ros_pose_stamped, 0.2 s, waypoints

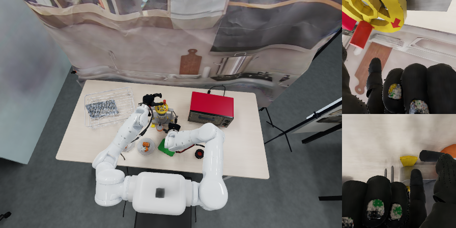R 465 5 57, 12 61 -79, -85 47 24, 30, tips -9 -135 194, -1 -177 190, -4 -127 90, 6 -125 86, 10 -127 69. L 589 68 282, 22 -79 -58, 96 26 0, 38, tips -33 134 191, -26 178 185, -11 134 94, -1 132 79, 10 126 67. Camera -47 -36 1305, 46 2 -89, 7 -100 1
right_pose: {position: {x: 0.4648, y: 0.0049, z: 0.0567}, orientation: {x: -0.446, y: 0.833, z: 0.254, w: 0.208}}
right_gripper: {position: 0.0302}
right_thumb: {thumb_x: -0.0086, thumb_y: -0.1347, thumb_z: 0.1935}
right_index: {index_x: -0.0010, index_y: -0.1768, index_z: 0.1895}
right_middle: {middle_x: -0.0039, middle_y: -0.1270, middle_z: 0.0901}
right_ring: {ring_x: 0.0064, ring_y: -0.1253, ring_z: 0.0858}
right_little: {little_x: 0.0103, little_y: -0.1265, little_z: 0.0691}
left_pose: {position: {x: 0.5890, y: 0.0679, z: 0.2817}, orientation: {x: 0.538, y: 0.706, z: -0.280, w: 0.366}}
left_gripper: {position: 0.0381}
left_thumb: {thumb_x: -0.0325, thumb_y: 0.1341, thumb_z: 0.1910}
left_index: {index_x: -0.0255, index_y: 0.1777, index_z: 0.1848}
left_middle: {middle_x: -0.0110, middle_y: 0.1340, middle_z: 0.0945}
left_ring: {ring_x: -0.0014, ring_y: 0.1319, ring_z: 0.0795}
left_little: {little_x: 0.0099, little_y: 0.1257, little_z: 0.0671}

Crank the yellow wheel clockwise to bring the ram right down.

right_pose: {position: {x: 0.4649, y: 0.0049, z: 0.0568}, orientation: {x: -0.446, y: 0.833, z: 0.254, w: 0.207}}
right_gripper: {position: 0.0320}
right_thumb: {thumb_x: -0.0079, thumb_y: -0.1350, thumb_z: 0.1934}
right_index: {index_x: -0.0004, index_y: -0.1760, index_z: 0.1891}
right_little: {little_x: 0.0104, little_y: -0.1265, little_z: 0.0692}
left_pose: {position: {x: 0.5920, y: 0.0560, z: 0.2750}, orientation: {x: 0.538, y: 0.706, z: -0.277, w: 0.367}}
left_gripper: {position: 0.0406}
left_ring: {ring_x: -0.0015, ring_y: 0.1319, ring_z: 0.0794}
